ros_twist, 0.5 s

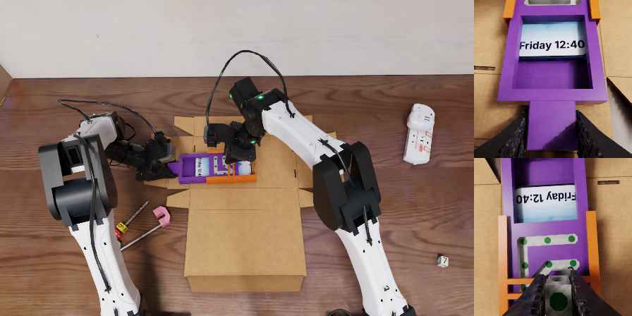R 425 70 56, -3 45 -89, 100 3 -2, 18. L 409 226 18, 2 -72 -69, -100 -4 2, 34. Camera -13 41 818, 50 1 -87, 0 -100 -1

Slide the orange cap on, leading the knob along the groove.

right_twist: {linear: {x: 0.010, y: 0.007, z: -0.001}, angular: {x: 0.01, y: 0.00, z: 0.00}}
right_gripper: {position: 0.000}
left_twist: {linear: {x: -0.001, y: 0.000, z: 0.001}, angular: {x: 0.00, y: -0.01, z: 0.00}}
left_gripper: {position: 0.000}
